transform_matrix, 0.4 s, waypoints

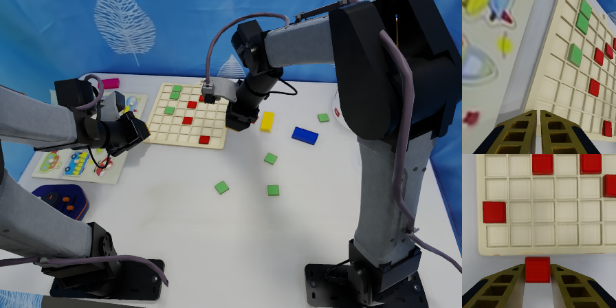R 361 14 37, 7 42 -90, 99 -11 3, 23. L 328 232 20, 58 -33 -74, 20 -83 52, 2. Camera -79 -21 555, 55 5 -84, 4 -100 -4
right matrix: 0.085 0.994 0.071 0.361 0.899 -0.107 0.424 0.014 0.429 0.028 -0.903 0.037; gripper: 0.023
left matrix: 0.788 0.197 0.583 0.328 0.452 -0.829 -0.331 0.232 0.418 0.524 -0.742 0.020; gripper: 0.002

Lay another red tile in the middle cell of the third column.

right matrix: 0.087 0.993 0.081 0.388 0.900 -0.113 0.421 0.080 0.427 0.036 -0.904 0.054; gripper: 0.017
left matrix: 0.794 0.208 0.571 0.325 0.452 -0.831 -0.324 0.234 0.407 0.516 -0.754 0.017
